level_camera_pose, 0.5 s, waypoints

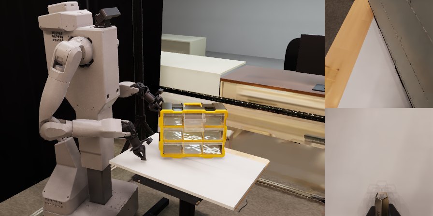R -112 964 1755, 45 88 -12, -27 1 -96, 11. L 3 749 2023, 75 60 -26, -32 0 -95, 89. Camera 988, 0 34 94, 100 0 0
R472741689545588488473501404011 L501687756575560474468500405089

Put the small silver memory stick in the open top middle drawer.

R481702663555582519532500405006
